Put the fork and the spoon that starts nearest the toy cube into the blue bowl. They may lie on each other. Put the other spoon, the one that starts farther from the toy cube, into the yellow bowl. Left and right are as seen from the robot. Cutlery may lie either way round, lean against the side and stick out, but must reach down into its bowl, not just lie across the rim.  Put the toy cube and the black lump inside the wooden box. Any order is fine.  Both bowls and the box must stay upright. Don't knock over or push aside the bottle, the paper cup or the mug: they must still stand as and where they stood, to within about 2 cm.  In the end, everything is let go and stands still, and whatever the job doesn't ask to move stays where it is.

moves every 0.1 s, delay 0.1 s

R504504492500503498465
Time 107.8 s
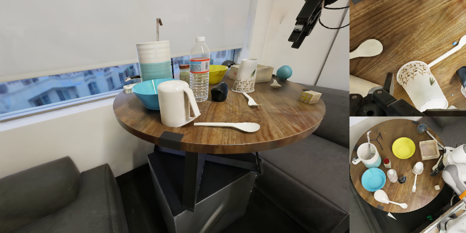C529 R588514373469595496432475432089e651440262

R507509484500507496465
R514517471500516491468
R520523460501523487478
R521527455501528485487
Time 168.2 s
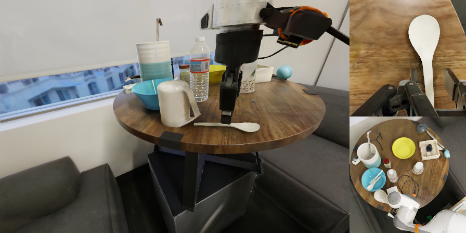C529 R525544321501600499458500409037e627434276

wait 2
R501503500
R501507500
R500510500
R500512500
R500512500
R500514500
R499515501
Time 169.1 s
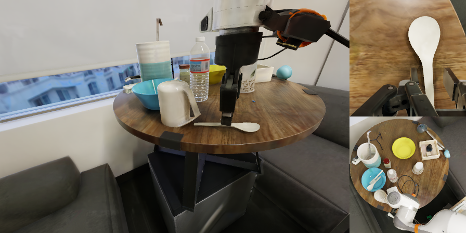C529 R525545321502600499458500409037e627434276

R499515501
R498513501
R498511501
R498509501
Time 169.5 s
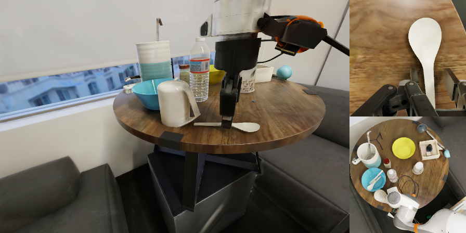C529 R525547321502600498458499409037e626434277

R498508501
R499507501
R499507501
R499506501
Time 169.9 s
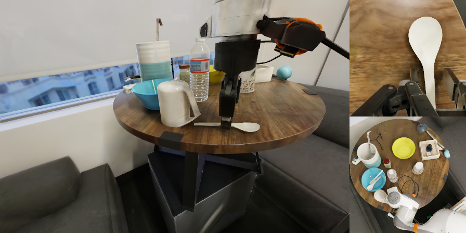C529 R525547321502600499458499409037e626434277

R500505500
R499502500
hold
hold
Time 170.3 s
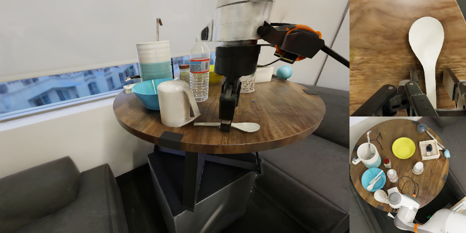C529 R525549321501600499458500409037e625434277

hold
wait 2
R500499501501501500464
R500499501501501500464
R501499501501501500467
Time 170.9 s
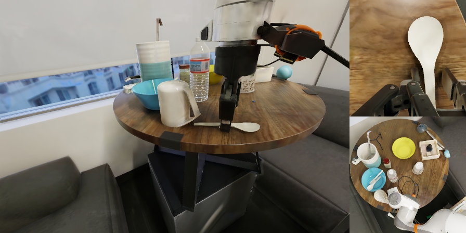C529 R525549321500600499459500409029e625434277

R501499501501501500476
R501499501500501500486
R501499501500500500488
R501499501500500500488
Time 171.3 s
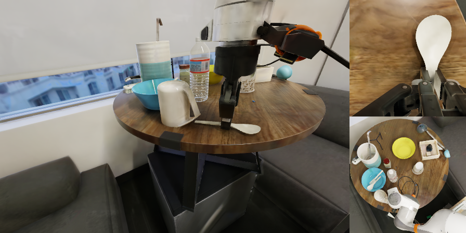C529 R525549321501600500458500409012e626434277

R501499501500500500488
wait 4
R507497502
R514495503
R521489504
R527485504
R527474503
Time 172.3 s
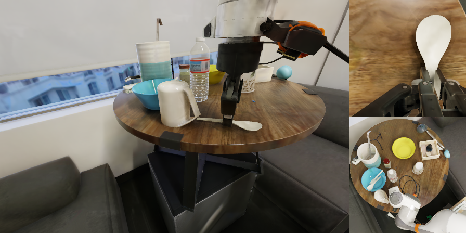C529 R527547323500600501456501410012e629434275

R525464502
R518461500
R512461498
R506473497498497500490
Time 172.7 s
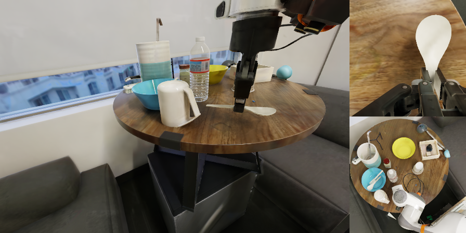C529 R532538324500600501456501410012e635435271

R503484498498497499490
R501494498497497499490
R501499498497497499490
R500500499497497499490
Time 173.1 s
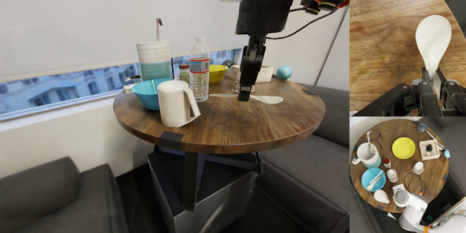C529 R534533324500600502456502410012e638436269

R500500499497497499490
R499499499497498499490
R498499498
R497500498
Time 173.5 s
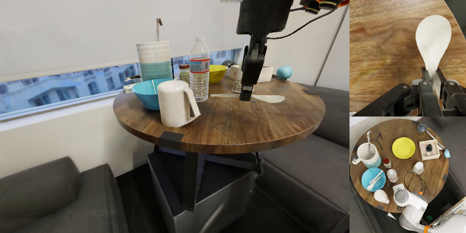C529 R534533324501600501458501409012e638436269

R496501497
R497501497
R498501498
hold
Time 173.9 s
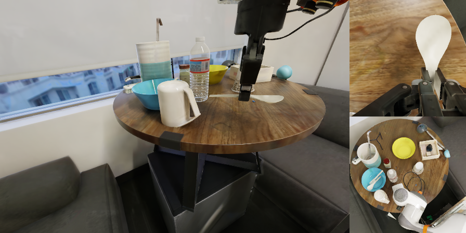C529 R534533324501600500458500409012e637435270

hold
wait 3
R502488503
R503477506
R505456516
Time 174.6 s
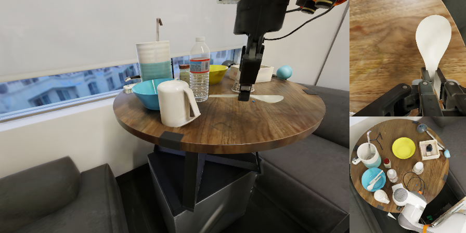C529 R533532324501600499458500409012e637435270

R508439525501499501490
R509428538503497504490
R509424549505496505490
R507431560506494507490
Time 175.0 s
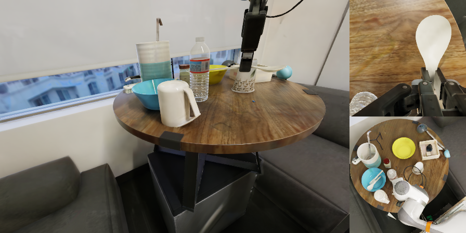C529 R534512332497600499459497409012e639436270

R504438567507493507490
R498454576507492508490
R491468583506491508490
R484486589506490508490
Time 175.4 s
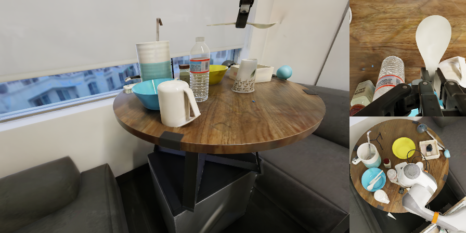C529 R535494351486599503466498406012e638435274

R477499594506490510490
R472512594505490511490
R471519593505490512490
R474527591504491512490
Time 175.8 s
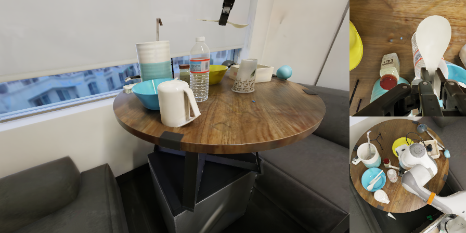C529 R531495373475597505475498403012e630434283

R476532589504491512490
R482539586504491511490
R487545584505491511490
R496549576505493509490
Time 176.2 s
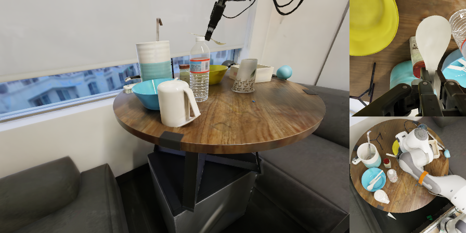C529 R525506400461592503485497401012e617437297

R502552569504494508490
R508552557504496506490
R511550549503497504490
R512546538503498502490
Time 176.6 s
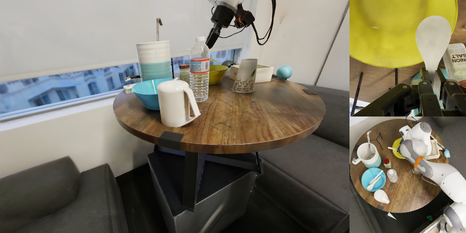C529 R527523416455589502491497400012e609441308

R511542531503499501490
R508536523503500501490
R507532518503501501490
R504525513503501501490
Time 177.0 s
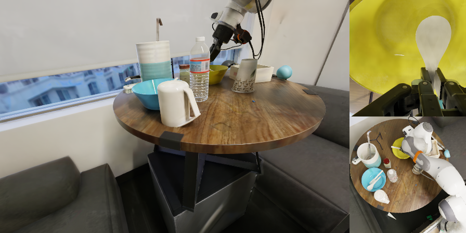C529 R530534422454589501492497400012e606445314

R503521510
R503513507
R503508505
R503504504502501501516
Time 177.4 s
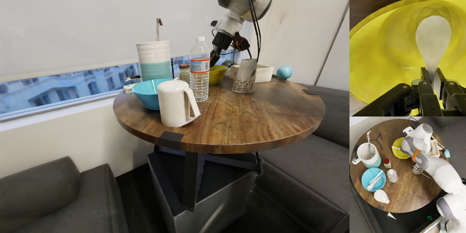C529 R531539424454589502492498400012e604446316

R503503504502501501516
R503503504502501501516
R503503503502501501507
R502503502
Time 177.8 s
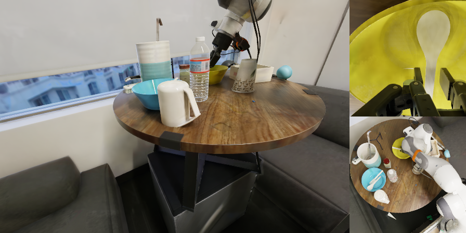C529 R531539424454589502492498400029e604447317

R502503500
R501502499
hold
hold
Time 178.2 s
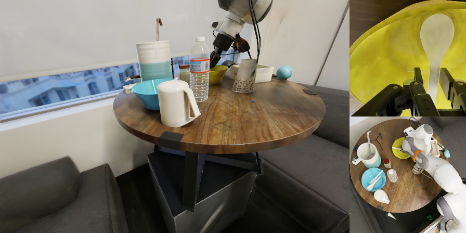C529 R531540425453588504491500400029e604447317

R500498499
R500498499
R500498499
R500498499
R500498499
R500498499
R500499499
R501499499
hold
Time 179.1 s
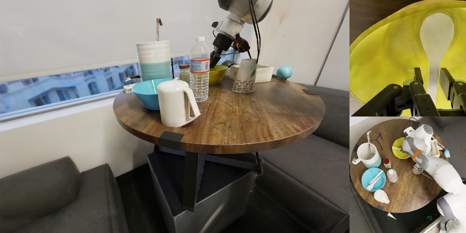C529 R531540425453588504491500400029e604446317

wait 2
R501494499500500499500
R500487499500500498500
R501473500499500492500
R501463501498500485500
R501455503497501479500
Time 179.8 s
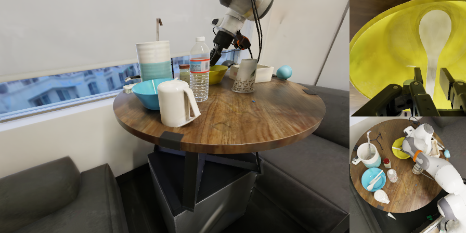C529 R532535424457590503493500400029e605446316

R502453505497502476500
R505457503498502475540
R509461502498503474540
R512465497498503473540
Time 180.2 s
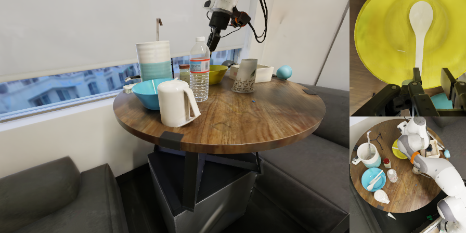C529 R532521422474596501495500400036e604445314

R514466494499504473540
R511471494500504479540
R509476495501505485531
R507486501501505490522
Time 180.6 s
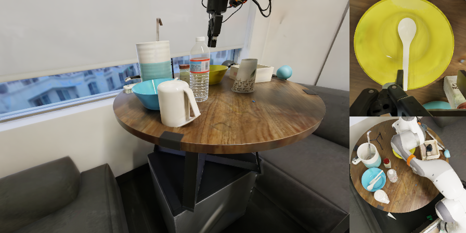C529 R535511416493600499496499400072e602446314

R507494505501504493513
R506498507501504494505
R505499507501504494500
R504499507501504494500
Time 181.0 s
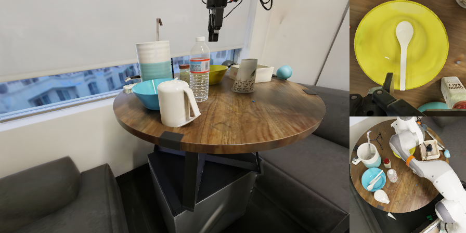C529 R536509416496600499495499400090e601446313

R503499507501504495500
R501500507501503496500
R499501505501502497500
R499501504
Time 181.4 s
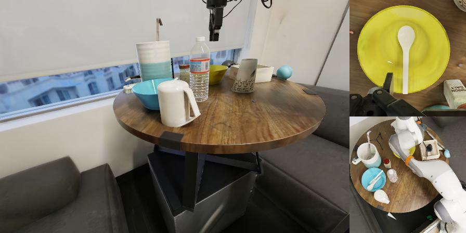C529 R537508417500600500492500400090e600447314

hold
hold
hold
R501499499
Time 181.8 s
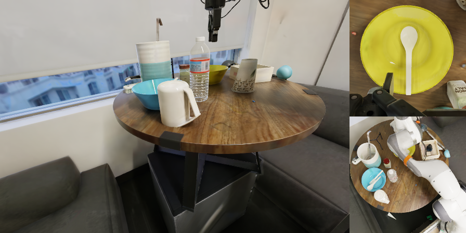C529 R537509418501600500491500400090e599448315

R501499498
R501500498
R501500498
R501500498
R501500498
R501500498
R501500498
R501500498
R501500498
R501500498
R501500498
R501500498
R500501498
hold
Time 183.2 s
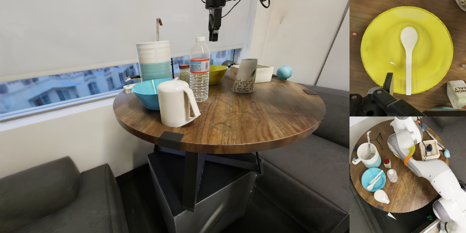C529 R537508417501600500491500400090e599447315

hold
hold
hold
hold
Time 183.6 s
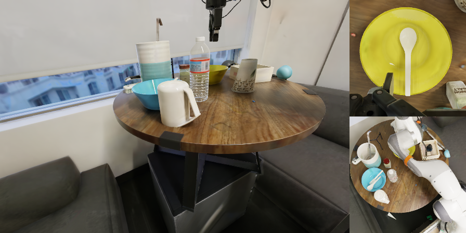C529 R537508417501600500491500400090e599447315

done
